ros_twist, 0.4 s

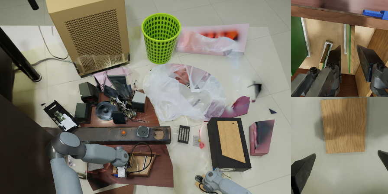R 232 -362 36, 0 0 -100, -71 -70 0, 94. L 328 154 71, 0 0 -100, -16 99 0, 23. Camera 74 -16 1528, 48 3 -88, 2 -100 -2

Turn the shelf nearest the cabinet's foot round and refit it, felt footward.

right_twist: {linear: {x: 0.000, y: 0.000, z: 0.000}, angular: {x: 0.00, y: 0.00, z: 0.00}}
right_gripper: {position: 0.094}
left_twist: {linear: {x: 0.002, y: 0.000, z: -0.003}, angular: {x: -0.01, y: -0.01, z: 0.00}}
left_gripper: {position: 0.000}
